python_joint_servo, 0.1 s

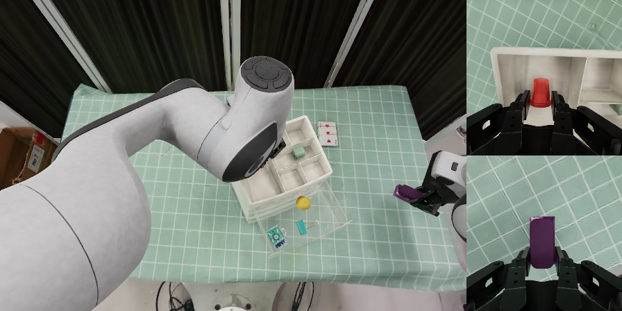R joints 69 -49 -105 -134 -57 131 -103, 429 -490 90, 6 12 -99, 89 -46 0, 29. L joints 31 4 -64 -126 4 127 -105, 450 -35 233, -1 0 -100, 41 -91 -1, 27. Camera 202 -8 875, 39 3 -92, 5 -100 -2
right.servo_j([1.212, -0.861, -1.825, -2.345, -0.997, 2.287, -1.789])
right.gripper.move(0.029)
left.servo_j([0.541, 0.073, -1.118, -2.195, 0.078, 2.216, -1.833])
left.gripper.move(0.027)

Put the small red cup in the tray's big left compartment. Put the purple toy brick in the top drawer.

right.gripper.move(0.000)
left.servo_j([0.538, 0.071, -1.115, -2.194, 0.079, 2.217, -1.833])
left.gripper.move(0.004)
